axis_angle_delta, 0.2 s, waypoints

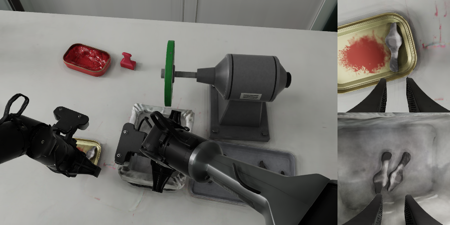R 297 -4 76, 34 2 -94, 93 -14 34, 23. L 259 199 50, 18 -8 -98, -30 -95 2, 21. Camera 1 -38 724, 53 6 -85, 10 -99 0

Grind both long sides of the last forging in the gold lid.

right position: 0.0 0.0 0.0; gripper: 2.4
left position: 1.1 0.3 0.4; rotation: 0.02 -1.00 -0.03 2.2; gripper: 2.2
